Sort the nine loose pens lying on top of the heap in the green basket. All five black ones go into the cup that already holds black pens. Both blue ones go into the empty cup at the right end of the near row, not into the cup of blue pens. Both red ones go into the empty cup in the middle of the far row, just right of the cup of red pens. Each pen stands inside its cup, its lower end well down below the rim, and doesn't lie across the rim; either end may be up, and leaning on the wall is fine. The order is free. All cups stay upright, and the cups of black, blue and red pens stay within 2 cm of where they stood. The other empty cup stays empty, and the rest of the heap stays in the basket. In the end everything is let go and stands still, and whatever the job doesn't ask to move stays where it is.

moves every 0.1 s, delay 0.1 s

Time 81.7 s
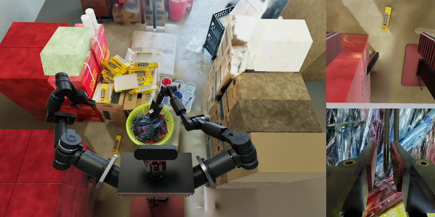C562 R481851407474595483442499581017e547758355 L377775390499600505600501503087e340749363

hold
R503504501501500499500e500503497
R508510503503500497500e498506494
R508512504504500496500e498505493
R504507502e499502497
R502503501
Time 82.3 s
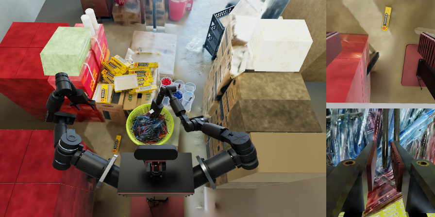C562 R482852409476596486442497581017e547759354 L377775390499600505600501503087e340749363

R502503500
R502503500
R501503499
R501503499
R502503500
R502503500
R502502500
R499498498498500501500e501499502
R493490494495500504500e503496506
R492487492495500504500e504497506
R496492496498500502500e502499503
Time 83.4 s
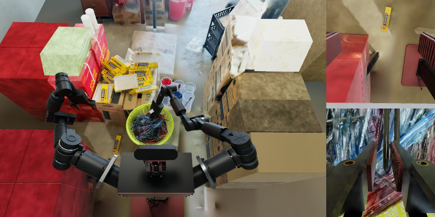C562 R481852407474595483442499581017e547759355 L377775390499600505600501503087e340749363

R499498500
hold
hold
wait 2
R502503499e500501500
R507508498500500498500e501502499
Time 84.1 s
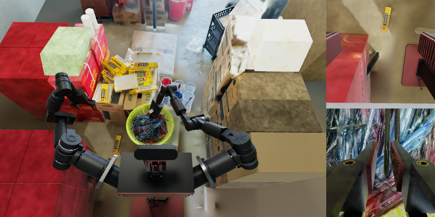C562 R480850407473595482442499581017e548759355 L377775390499600505600501503087e340749363

R508509498e501501500
R505505499e500500500
R501502499
hold
hold
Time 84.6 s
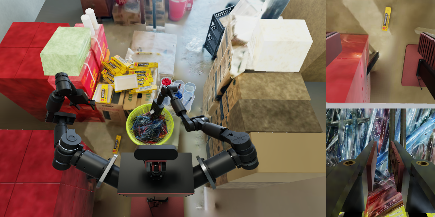C562 R482852406474595482442500581017e548760355 L377775390499600505600501503087e340749363

hold
hold
R502500497499500499500e501497503
R504500492496500499500e504497506
R504500492495500500500e505498507
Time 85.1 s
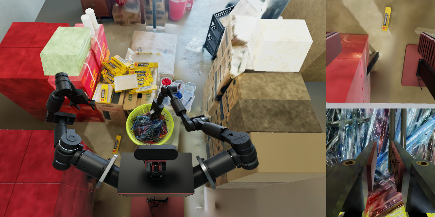C562 R482852406475595481442501581017e548760355 L377775390499600505600501503087e340749363

R503500496e503500503
hold
hold
hold
hold
R497497502501501501500e498502497
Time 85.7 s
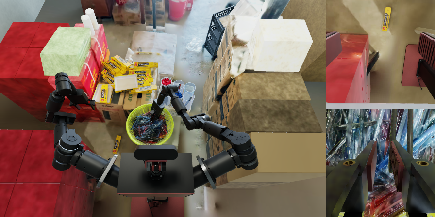C562 R483852404474594478442503581017e549759357 L377775390499600505600501503087e340749363

R491491506503502502500e495502494
R490490507503502502500e495500495
R493494504e497498499
R498498501
hold
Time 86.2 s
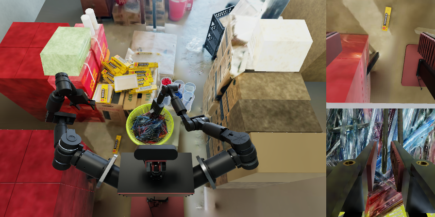C562 R481850406473594481443500582017e548760355 L377775390499600505600501503087e340749363

hold
hold
hold
R503505502501501498500e499500499
R510515506504501495500e497503495
R511517506505500495500e497504493
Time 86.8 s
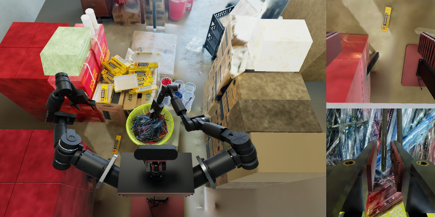C562 R482851407475595483444500583017e548760355 L377775390499600505600501503087e340749363

R506509502502499498500e499503496
R501502500
hold
hold
hold
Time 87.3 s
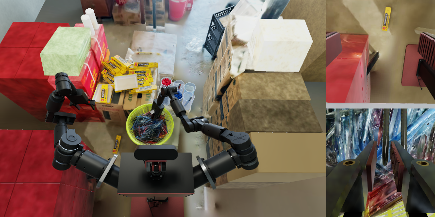C562 R484854408477596485444500583017e547760353 L377775390499600505600501503087e340749363

R500501500500500500491
R500501500500500500491
R500500501500500500494
R501500501
R501498500
hold
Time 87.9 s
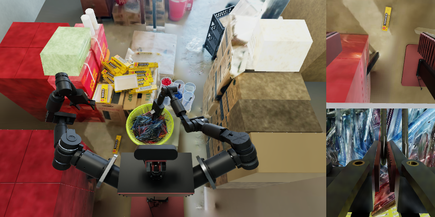C562 R485854408477596485444500583008e547760354 L377775390499600505600501503087e340749363

hold
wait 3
R489485492497500503493
R479470485494499505493
R493465503502497499494
R512466524512495492494e505496506
